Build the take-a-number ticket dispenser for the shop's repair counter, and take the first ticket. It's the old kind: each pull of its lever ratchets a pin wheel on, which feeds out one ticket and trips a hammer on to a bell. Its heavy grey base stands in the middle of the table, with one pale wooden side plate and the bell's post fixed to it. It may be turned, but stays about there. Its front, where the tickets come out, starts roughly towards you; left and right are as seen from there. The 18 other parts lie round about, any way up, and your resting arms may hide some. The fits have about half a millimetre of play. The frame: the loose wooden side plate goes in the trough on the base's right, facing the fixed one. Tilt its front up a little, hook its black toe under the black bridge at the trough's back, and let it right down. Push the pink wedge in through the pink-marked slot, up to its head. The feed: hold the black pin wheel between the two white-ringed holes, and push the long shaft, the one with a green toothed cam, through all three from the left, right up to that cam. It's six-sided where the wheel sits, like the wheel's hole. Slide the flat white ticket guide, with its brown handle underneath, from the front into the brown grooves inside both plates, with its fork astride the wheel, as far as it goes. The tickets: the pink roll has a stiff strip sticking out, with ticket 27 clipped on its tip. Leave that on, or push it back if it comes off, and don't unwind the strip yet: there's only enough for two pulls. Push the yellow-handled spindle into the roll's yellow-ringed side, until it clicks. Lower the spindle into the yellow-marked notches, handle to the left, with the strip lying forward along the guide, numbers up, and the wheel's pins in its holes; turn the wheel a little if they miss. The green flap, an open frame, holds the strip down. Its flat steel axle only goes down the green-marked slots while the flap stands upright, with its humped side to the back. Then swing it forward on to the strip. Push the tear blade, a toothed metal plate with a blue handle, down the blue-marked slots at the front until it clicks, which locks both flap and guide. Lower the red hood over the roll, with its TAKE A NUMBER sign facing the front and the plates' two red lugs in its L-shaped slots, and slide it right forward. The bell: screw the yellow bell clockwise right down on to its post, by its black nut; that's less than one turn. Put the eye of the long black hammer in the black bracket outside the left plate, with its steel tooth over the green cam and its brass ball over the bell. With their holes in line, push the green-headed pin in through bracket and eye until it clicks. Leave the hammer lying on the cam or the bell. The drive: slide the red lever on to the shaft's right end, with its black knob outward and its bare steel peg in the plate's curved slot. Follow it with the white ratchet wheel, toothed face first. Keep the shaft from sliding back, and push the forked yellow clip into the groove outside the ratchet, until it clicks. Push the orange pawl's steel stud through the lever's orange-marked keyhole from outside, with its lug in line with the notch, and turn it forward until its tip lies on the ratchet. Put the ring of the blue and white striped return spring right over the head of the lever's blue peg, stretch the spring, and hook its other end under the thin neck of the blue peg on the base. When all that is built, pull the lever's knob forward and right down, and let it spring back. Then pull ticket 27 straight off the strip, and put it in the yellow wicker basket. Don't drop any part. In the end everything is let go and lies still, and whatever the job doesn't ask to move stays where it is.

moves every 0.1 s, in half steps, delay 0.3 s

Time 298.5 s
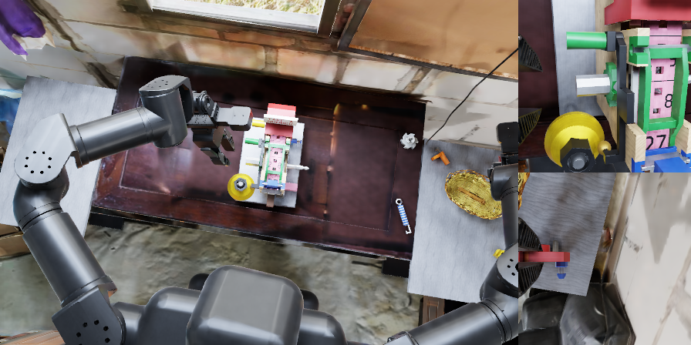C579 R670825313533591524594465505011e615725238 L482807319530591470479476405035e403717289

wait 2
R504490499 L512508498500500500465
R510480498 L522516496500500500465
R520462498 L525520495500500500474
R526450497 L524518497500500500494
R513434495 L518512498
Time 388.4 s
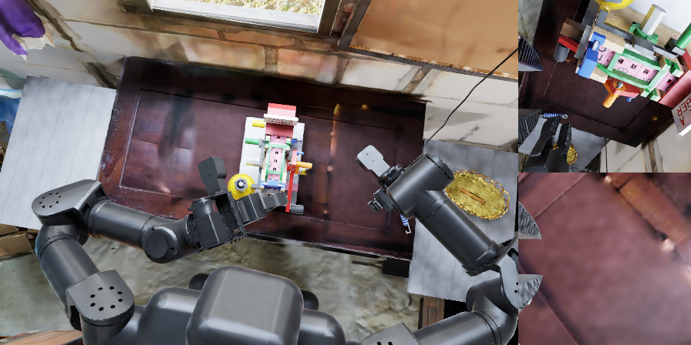C579 R584823291499600495577504564035e613734236 L513776285560576527572435523038e398756271

R575508499472532475500
R545512491478522484500
R529508490486514491500
R519508492491508494500
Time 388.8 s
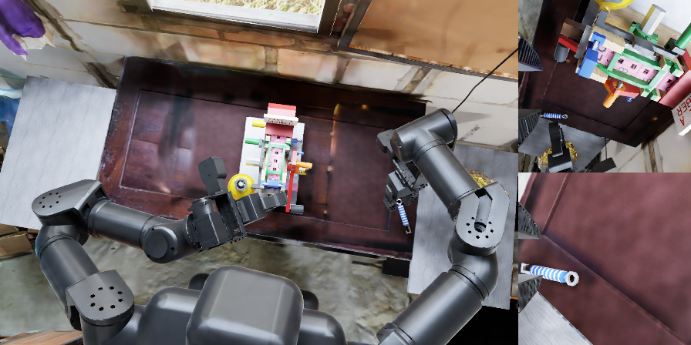C579 R599828288510591460595504532035e598725260 L513776285560576527572435523038e398756271

R513504495495504497500e477496515
R504502499e486492511
R511496502
R506498501
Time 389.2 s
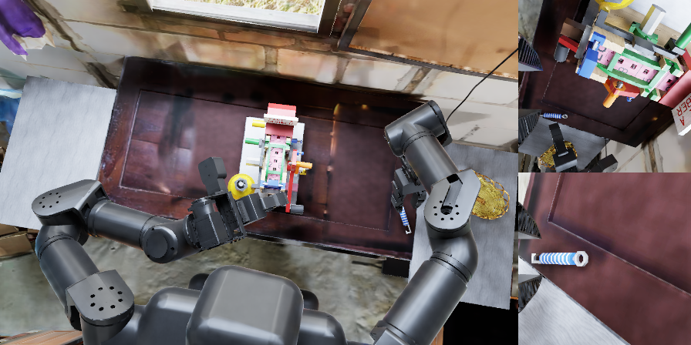C579 R603829287510587453597503524035e590726265 L513776285560576527572435523038e398756271

hold
hold
R505510495
R506522489498500498500
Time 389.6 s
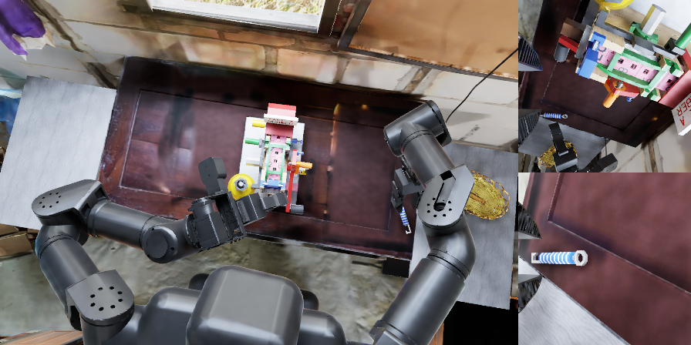C579 R603829287510587452597502524035e589726266 L513776285560576527572435523038e398756271

R506532480
R506536478496500499500
R504532479e489510504
R504530481e491504504
R514520489
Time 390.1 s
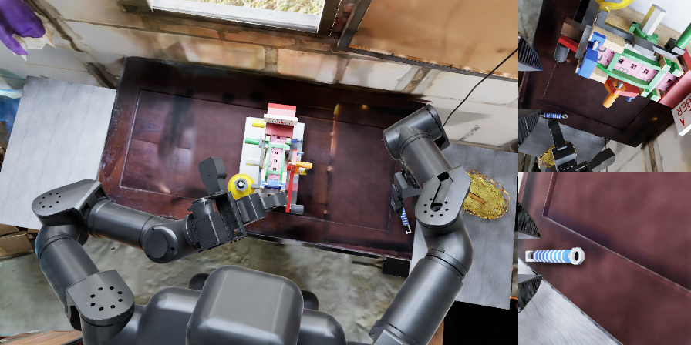C579 R604833284511587451597501524035e589728266 L513776285560576527572435523038e398756271

R508516490
R502512491
R501508494
R500504498
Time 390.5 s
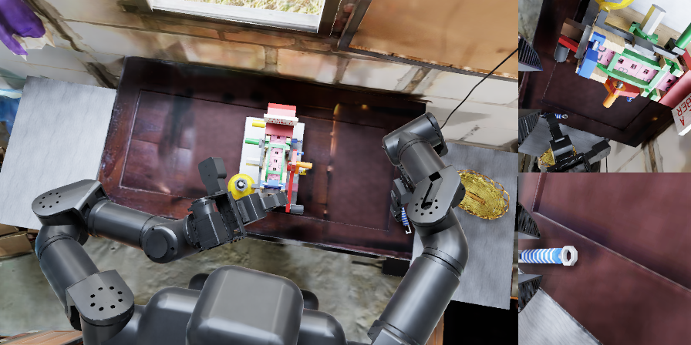C579 R605839281511586450597501524035e587730266 L513776285560576527572435523038e398756271

Re495494505
Re495494505
R504498501
hold
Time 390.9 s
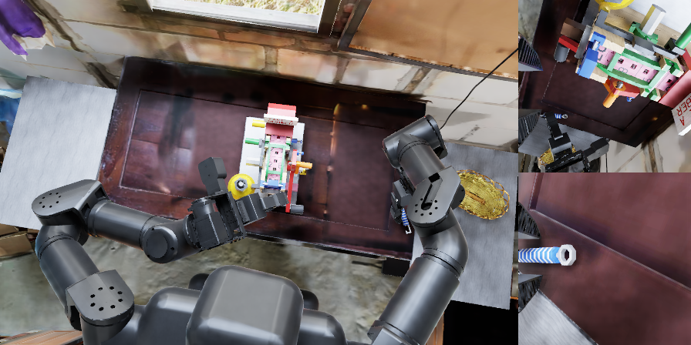C579 R605840280511586450597502524035e587731266 L513776285560576527572435523038e398756271

hold
R500500500500500500466
R500500500500500500466
R500500502500500500475
